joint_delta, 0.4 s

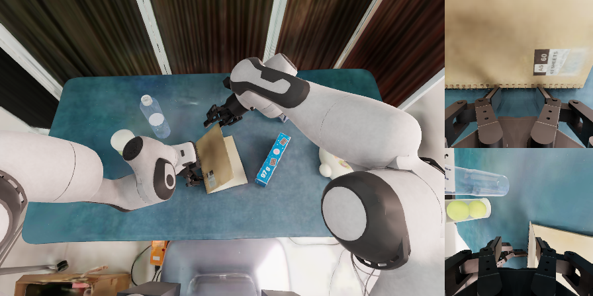R joints -10 45 30 -91 28 123 -70, 618 53 129, -24 66 -71, 25 -67 -70, 45. L joints 36 33 -45 -145 -15 178 39, 477 104 20, 14 -40 -91, -95 -32 0, 50. Camera 199 -22 869, 41 4 -91, 7 -100 -2

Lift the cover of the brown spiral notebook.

R488491499505500480500501 L496498500501496499494501
